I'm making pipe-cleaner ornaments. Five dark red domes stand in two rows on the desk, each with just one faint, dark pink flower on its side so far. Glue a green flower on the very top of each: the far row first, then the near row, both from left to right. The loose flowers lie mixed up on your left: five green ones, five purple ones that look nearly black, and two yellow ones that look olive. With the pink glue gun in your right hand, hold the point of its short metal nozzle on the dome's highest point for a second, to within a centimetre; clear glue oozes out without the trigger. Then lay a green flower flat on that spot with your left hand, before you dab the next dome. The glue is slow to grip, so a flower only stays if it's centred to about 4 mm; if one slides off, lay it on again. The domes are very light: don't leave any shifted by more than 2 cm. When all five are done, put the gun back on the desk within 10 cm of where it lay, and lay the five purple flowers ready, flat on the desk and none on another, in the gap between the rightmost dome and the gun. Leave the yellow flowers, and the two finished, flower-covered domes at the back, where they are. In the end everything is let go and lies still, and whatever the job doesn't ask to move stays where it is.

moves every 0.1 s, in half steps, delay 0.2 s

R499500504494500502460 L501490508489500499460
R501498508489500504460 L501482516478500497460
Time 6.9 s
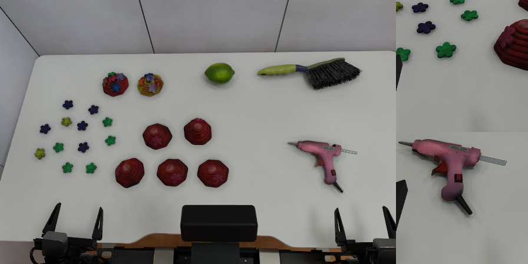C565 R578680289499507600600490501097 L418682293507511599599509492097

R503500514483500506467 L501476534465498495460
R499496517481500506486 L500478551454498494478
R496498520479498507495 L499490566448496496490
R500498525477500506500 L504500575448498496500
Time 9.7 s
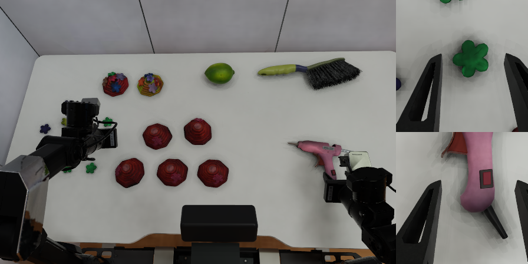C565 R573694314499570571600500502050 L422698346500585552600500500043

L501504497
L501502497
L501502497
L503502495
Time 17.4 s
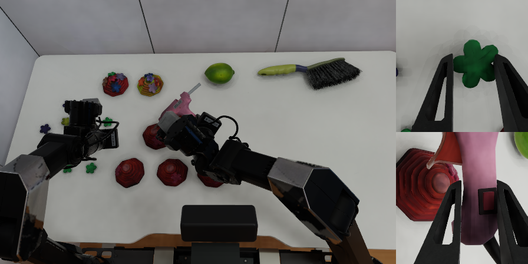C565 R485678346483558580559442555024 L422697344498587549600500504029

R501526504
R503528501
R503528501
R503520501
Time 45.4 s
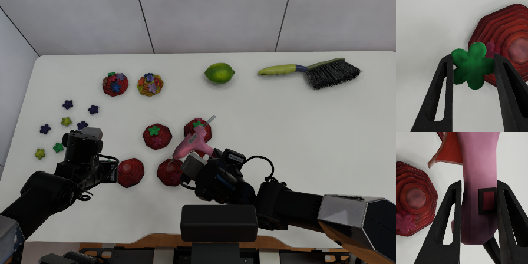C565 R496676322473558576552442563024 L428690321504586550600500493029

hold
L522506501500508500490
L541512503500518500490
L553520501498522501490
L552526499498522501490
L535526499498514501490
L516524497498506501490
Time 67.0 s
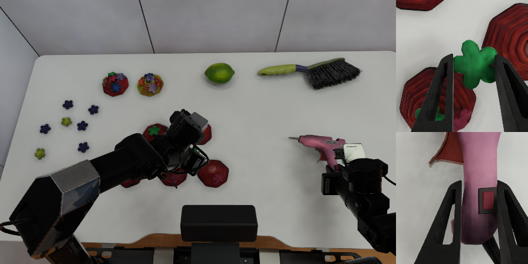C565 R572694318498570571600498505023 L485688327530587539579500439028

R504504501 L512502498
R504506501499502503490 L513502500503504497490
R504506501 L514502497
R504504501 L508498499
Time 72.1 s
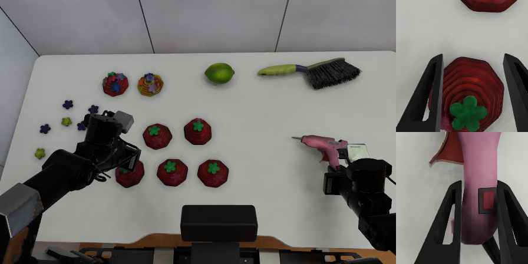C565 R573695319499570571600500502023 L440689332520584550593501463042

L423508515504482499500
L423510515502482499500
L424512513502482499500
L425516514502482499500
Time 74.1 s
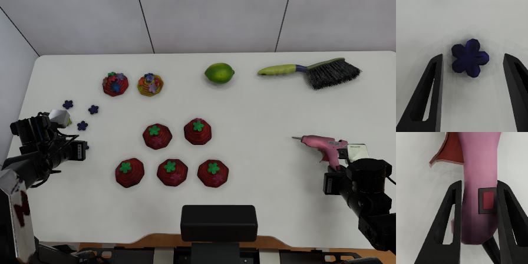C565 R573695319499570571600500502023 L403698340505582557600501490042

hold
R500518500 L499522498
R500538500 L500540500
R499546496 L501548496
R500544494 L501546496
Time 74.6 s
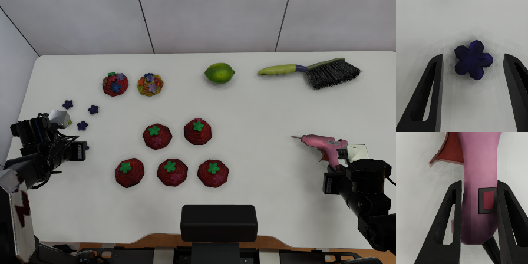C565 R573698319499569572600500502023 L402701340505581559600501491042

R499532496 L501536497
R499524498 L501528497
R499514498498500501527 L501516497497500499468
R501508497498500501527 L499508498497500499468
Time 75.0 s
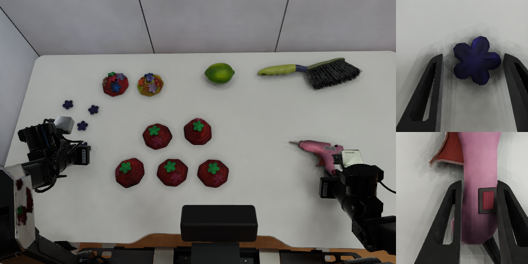C565 R573704319499570572600500502023 L402707340505581558600501491042

R501506496498500501522 L499506496497500499480
R500506494 L501506496497500499480
R500506494 L501506496497500499480
R501506496 L501506496
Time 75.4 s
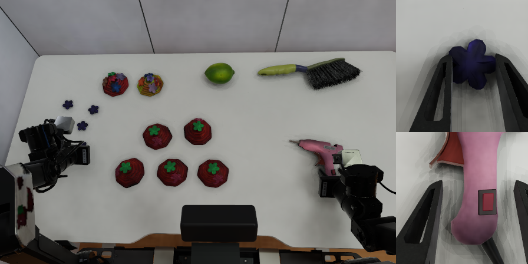C565 R573704319498569572600500502049 L402707341505581559600501491030

R499504496 L501506496
R501488497 L501490496
R501470497 L501474497
R509430497 L535454497500508500490
R517402494509500501500 L568438501505516503490
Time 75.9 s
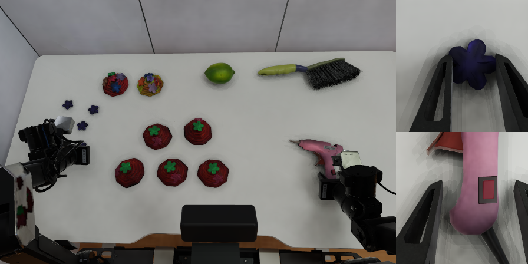C565 R574704317499572569600500502049 L403707339506583556600499491030

R527408491513502500500 L586440505509518503490
R530430488511504501500 L584452506511518501490
R530450484506504500500 L579466503508516499490
R527464487 L578472501506516500490
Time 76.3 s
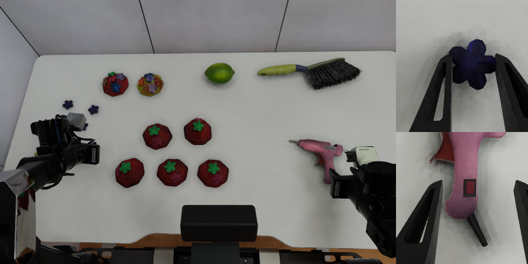C565 R577690315498570572600500503049 L416700338511583554598499482030

R524472490 L582474500506516500490
R520480491 L580474501506516500490
R520482491 L580476501506516500490
R520482489504502501500 L582478500506516498490
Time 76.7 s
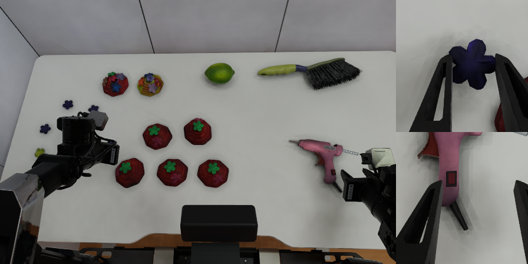C565 R581685312498569572600500503049 L430698337515583554596500474030

R522482489 L582480500504516499490
R523484488 L580484501504516499490
R522484489 L580486501504516499490
R522484489504504499500 L582488498504516499490
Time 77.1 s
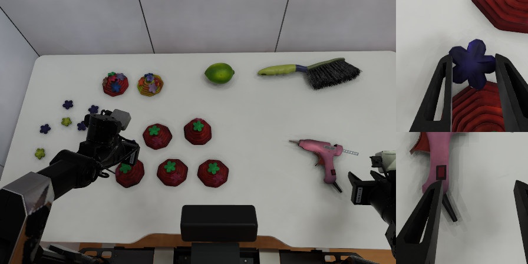C565 R584683310497568573600501503049 L445695337520582553594500465030

R522484489 L582488498503516497490
R516488492 L582492498501516497490
R509492497 L582494498502514499490
R503496501 L583494498502514499490
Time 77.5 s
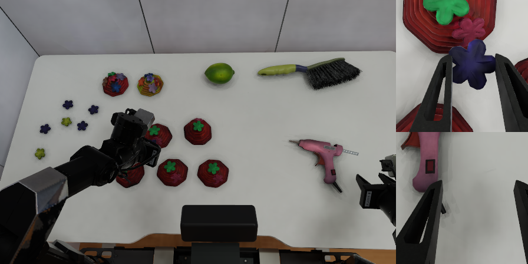C565 R588681308498568574600501502049 L459694336525582551590500457030

L583496498502514499490
R500496500 L582496498501514497490
L583498498501516497490
R501496502 L581500496502516499490
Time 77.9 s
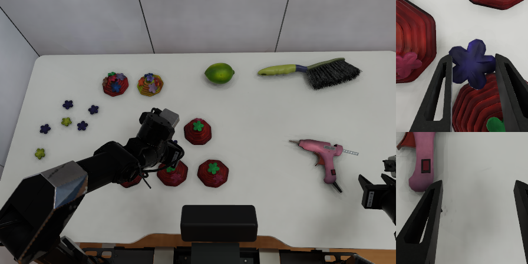C565 R588681308498568574600501501049 L473694335529582549586500449030

L581500496502514499490
L583502496499514498490
L583504498499514498490
L583506498502514499490
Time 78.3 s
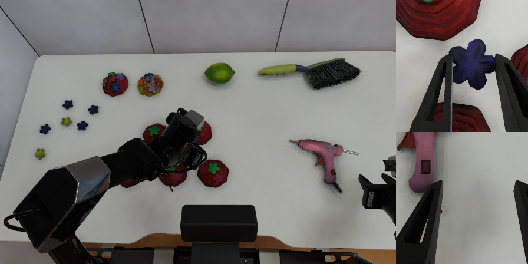C565 R588681308499567574600500501049 L488694334534582546581500441030

L583508496502514499490
L583508496500514500490
L581510496500514500490
L583510496501514497490
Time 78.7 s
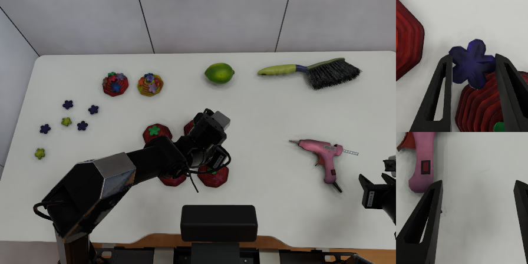C565 R588681308499567574600500501049 L502695333537582543576500434030

L582512494501514497490
L583512496500514500490
L583514496500514500490
L580518494499514498490
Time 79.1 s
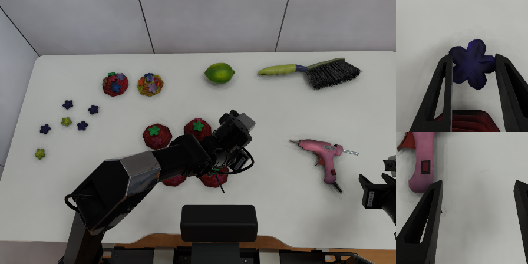C565 R588681308499567574600500501049 L517697333541582540570500428030

L570524494500512500490
L552520498500508500490
L541520497500508500490
L533520498501508497490
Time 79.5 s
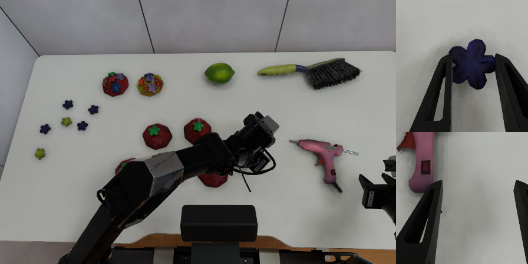C565 R588681308499567574600500501049 L529700332544582537565500424030

L530516496501506497490
L527510498
L523504499501504497490
L515500499
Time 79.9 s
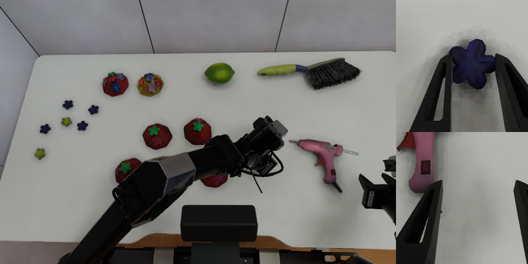C565 R588681308499567574600500501049 L533704332544582535562500421030

L511500501
L511500501501504496490
L510502499503504495490
L509502501
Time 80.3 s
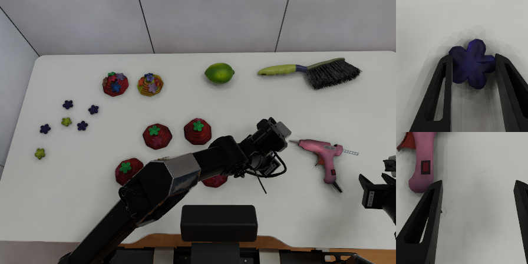C565 R588681308499567574600500501049 L535707331545583534560500420030

L506500500501502497514
L504498499500502500510
L502498499500502500508
hold
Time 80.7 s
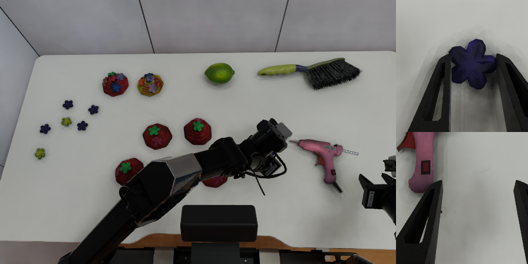C565 R588681308499567574600500501049 L536707332547582534560500420039

hold
L504498499
hold
hold
hold
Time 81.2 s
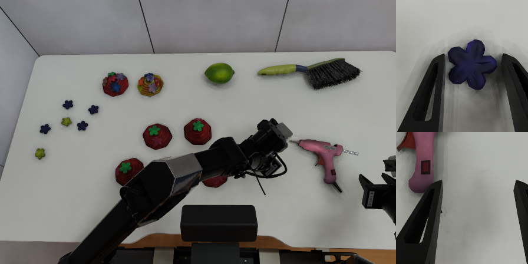C565 R588681308499567574600500501049 L536707332547582534559500419039

hold
L500484500
L500470500
L485452507501494497500
L475436513503488497500
L455432517503486497500
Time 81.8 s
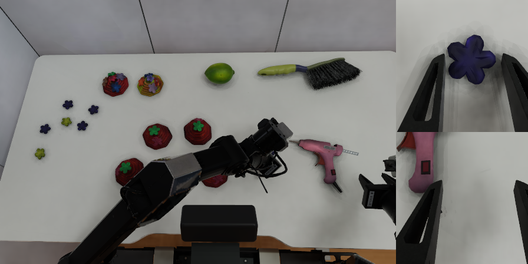C565 R588681308499567574600500501049 L535705331545583533559500419039

L444434523504484494500
L434440528504484494500
L431444527504484494500
L431448527504484494500
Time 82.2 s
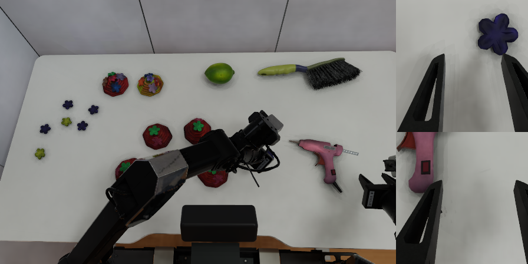C565 R588681308499567574600500501049 L525698334541584537566500425039

L428452526504484494500
L427458526504484494500
L427462526504484494500
L426468525503484497500
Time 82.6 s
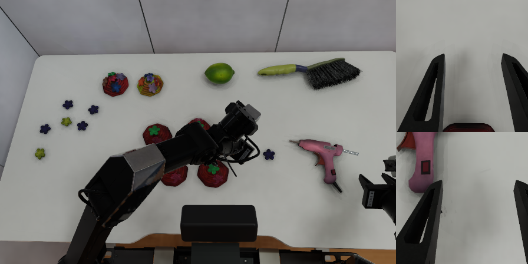C565 R588681308499567574600500501049 L512694338538583541573500432039

L426472525503484497500
L426476525504482494500
L425478527505482496500
L424478525505484496500
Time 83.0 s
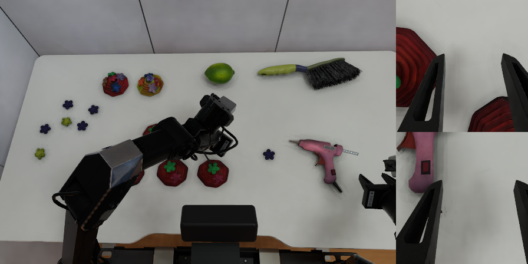C565 R588681308499567574600500501049 L498692342533583544580500439039

L426480525505484496500
L424482525503484497500
L426482525503484497500
L424482525505484496500
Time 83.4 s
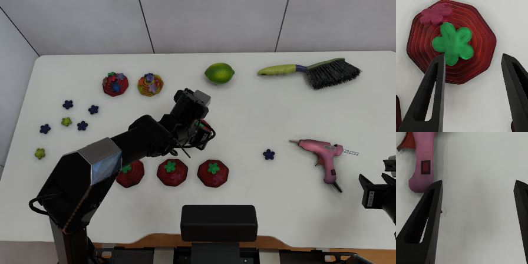C565 R588681308499567574600500501049 L484692347529583547585500448039

L426484525505486496500
L426484525503484497500
L424484525504484499500
L424486525504484499500
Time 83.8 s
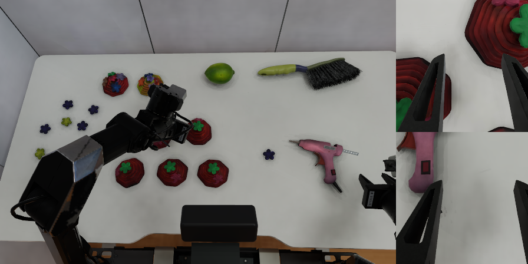C565 R588681308499567574600500501049 L471691351525583550590500456039

L424488525504484499500
L426490525506484498500
L426492525506484498500
L425492523504484499500
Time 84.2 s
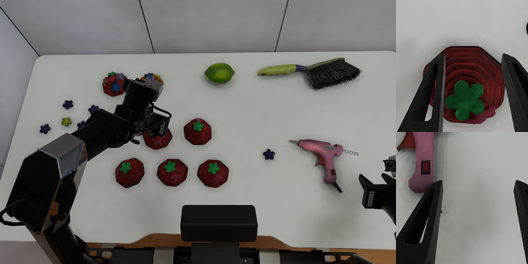C565 R588681308499567574600500501049 L457691355520583553594500465039

L423492523504484499500
L425496523504484499500
L423498523502484499500
L426500525502484499500
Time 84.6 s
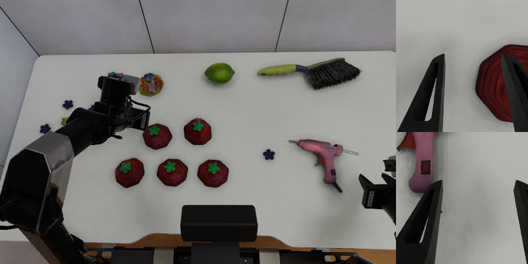C565 R588681308499567574600500501049 L443692359515583554597500474039

L424502525504482501500
L426504525503484501500
L426504525502484499500
L424508525502484499500
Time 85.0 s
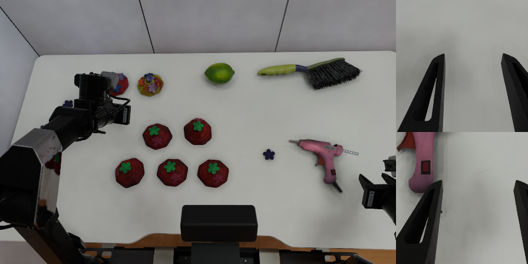C565 R588681308499567574600500501049 L429693363509582556599500483039

L428506524502484499500
L453502516503490501500
L461502515503492501500
L465504514503492501500
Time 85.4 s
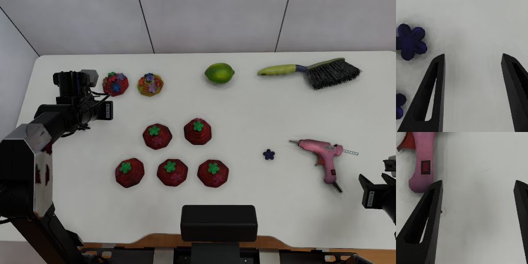C565 R588681308499567574600500501049 L416695367504583556600500493039

L461504515502492499500
L468502513502494499500
L478500509
L484500508503496501500
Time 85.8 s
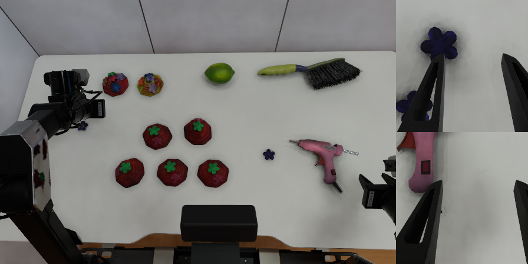C565 R588681308499567574600500501049 L411697369503583556600499496039

L485502507
L485502507503496501500
L484504508503494501500
L485504507
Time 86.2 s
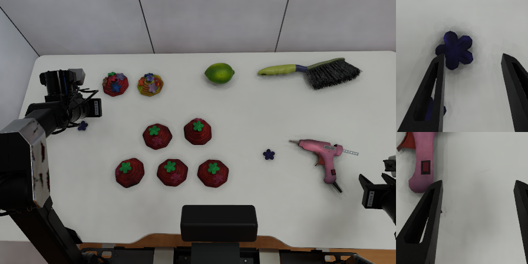C565 R588681308499567574600500501049 L408698370501582557600500498039

L485504505
L491500503
L494498502
L497496503
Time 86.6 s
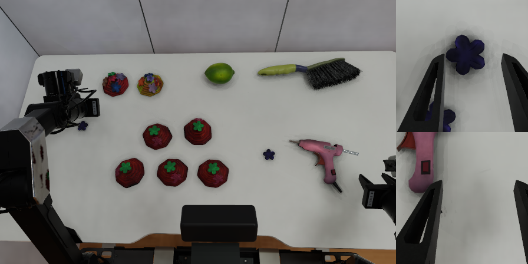C565 R588681308499567574600500501049 L406699370500582557600500500039

L497494503
L497494503
L496492501
L498494501
L501496502
L500496500
hold
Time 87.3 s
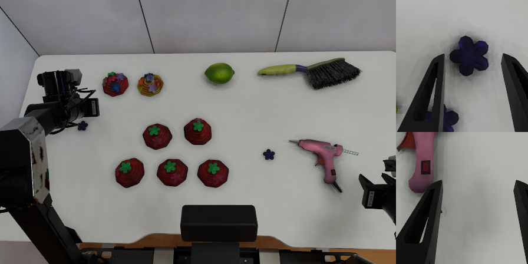C565 R588681308499567574600500501049 L406699371500582557600500500039

hold
hold
hold
hold
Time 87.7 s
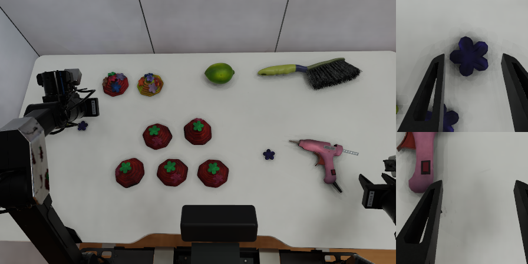C565 R588681308499567574600500501049 L406698371500582558600500500039

L500518500500498500500
L499536503
L500546500
L499548498
L499540498
L499532498
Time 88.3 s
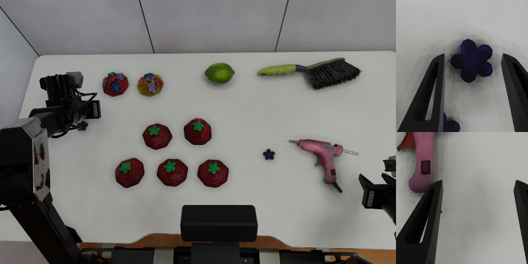C565 R588681308499567574600500501049 L406704371500581559600500501039

L499520498497498499470
L499512498497498499470
L500506500498500501480
L500506500498500501480
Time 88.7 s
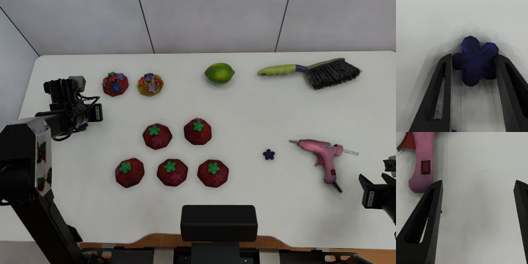C565 R588681308499567574600500501049 L405707371499581558600500501030

L500506500498500501480
L500490500
L501472497
L534450487500508500490
L565430479504518501490
L580434475506522500490
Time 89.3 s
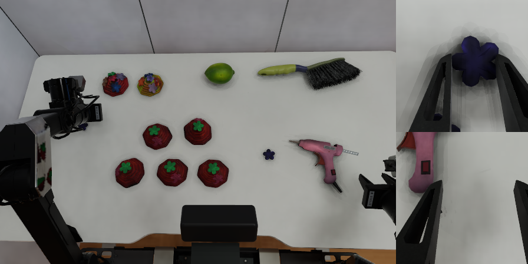C565 R588681308499567574600500501049 L407705369500583555600500500030

L575444477506518500490
L570458475504516501490
L571464472504516499490
L573466472504516499490
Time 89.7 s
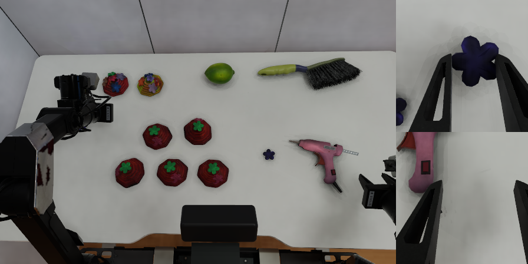C565 R588681308499567574600500501049 L421697365507582556599500488030

L573468472504516501490
L573470472503516501490
L574472469502516499490
L573472472502516499490
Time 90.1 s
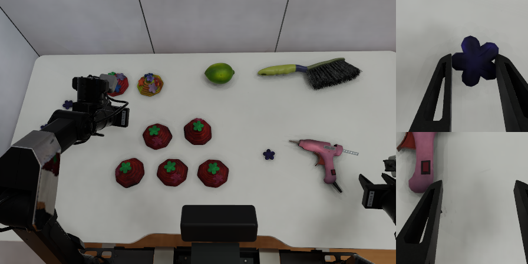C565 R588681308499567574600500501049 L435693360512582555598500478030

L573474474504516499490
L573476474504516499490
L572480470502516499490
L575482471502516499490
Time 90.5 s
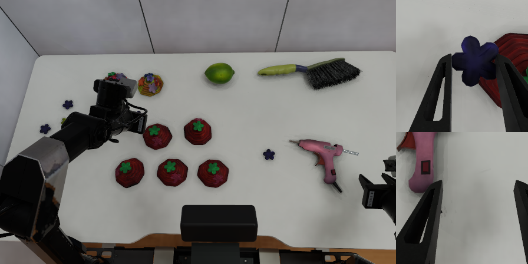C565 R588681308499567574600500501049 L449690354518582554595500468030

L575484471502516499490
L575486471502518499490
L575490471502516499490
L575494471502516499490
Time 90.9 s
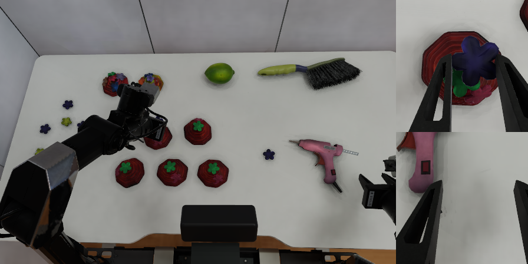C565 R588681308499567574600500501049 L462688349524582552591500458030

L575498471500518500490
L575500471500516500490
L575502471500516500490
L577504470500516500490
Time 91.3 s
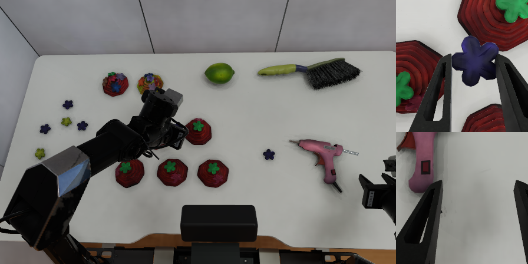C565 R588681308499567574600500501049 L476687344529581550586500450030

L575506471500516500490
L575508471500516500490
L572512470501516502490
L573516472499516503490
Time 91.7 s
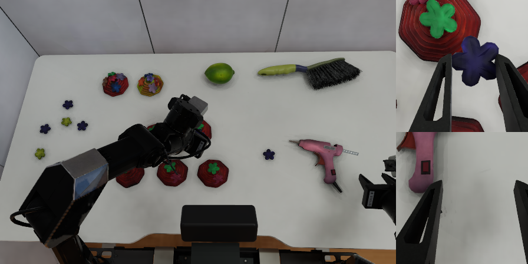C565 R588681308499567574600500501049 L490687338535581547581499441030

L575518471498516501490
L575520471498516501490
L572524470501516502490
L572524470501516502490
